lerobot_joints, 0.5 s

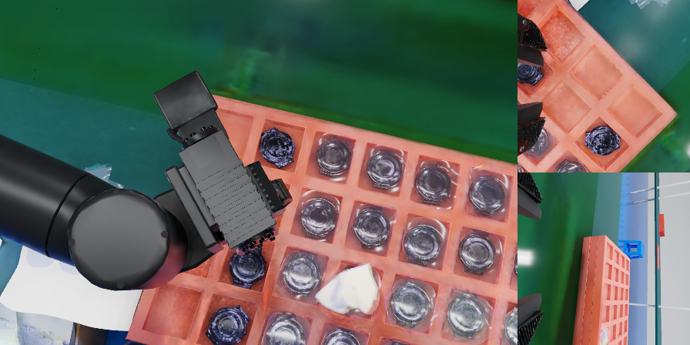R joints 1 -15 -32 -147 -15 71 35, 477 -324 156, 92 28 -29, 28 -96 -3, 82. L joints -93 40 -94 -141 170 -53 89, 327 66 82, 8 0 -100, 66 -75 5, 43. Camera 205 19 813, 24 6 -97, 23 -97 0
{"right_j1.pos": 1.4, "right_j2.pos": -14.7, "right_j3.pos": -31.8, "right_j4.pos": -147.0, "right_j5.pos": -15.4, "right_j6.pos": 71.4, "right_j7.pos": 35.2, "right_grip.pos": 100, "left_j1.pos": -92.8, "left_j2.pos": 40.4, "left_j3.pos": -93.8, "left_j4.pos": -140.9, "left_j5.pos": 170.3, "left_j6.pos": -53.0, "left_j7.pos": 88.6, "left_grip.pos": 52}

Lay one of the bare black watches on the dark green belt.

{"right_j1.pos": 1.4, "right_j2.pos": -14.7, "right_j3.pos": -31.8, "right_j4.pos": -147.0, "right_j5.pos": -15.4, "right_j6.pos": 71.4, "right_j7.pos": 35.2, "right_grip.pos": 100, "left_j1.pos": -90.5, "left_j2.pos": 37.8, "left_j3.pos": -93.3, "left_j4.pos": -144.0, "left_j5.pos": 171.3, "left_j6.pos": -61.9, "left_j7.pos": 89.1, "left_grip.pos": 51}
